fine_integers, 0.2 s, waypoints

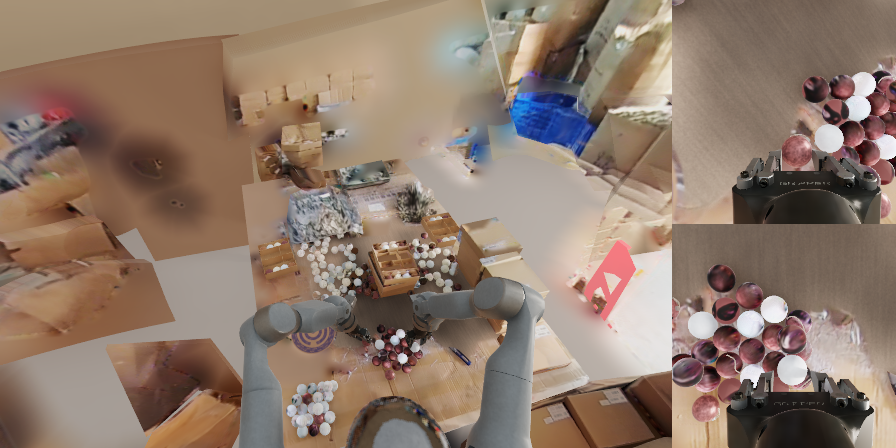R 475 -259 67, -1 0 -100, 16 -99 0, 45. L 526 -70 36, 0 -41 -91, -48 -80 36, 36. Camera -51 68 1310, 70 -4 -71, -8 -100 -2
47486,-25853,6678,31294,2465,-139,4509,52572,-6996,3559,26475,-6773,1443,3598

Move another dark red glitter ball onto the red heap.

47616,-25852,6295,31291,2456,-114,4562,52826,-6999,3403,26487,-6760,1519,2524
